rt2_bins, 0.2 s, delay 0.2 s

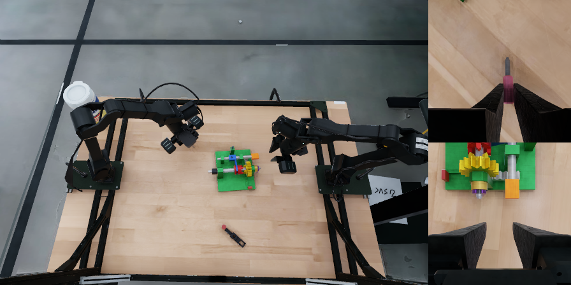R 65 -204 103, -3 40 -92, 100 8 0, 33. L 148 134 48, -4 -27 -96, -66 73 -18, 9. Camera -290 17 1021, 41 1 -91, 1 -100 0

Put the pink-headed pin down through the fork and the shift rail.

0 128 128 128 128 128 128 148 124 100 137 148 92 96 255
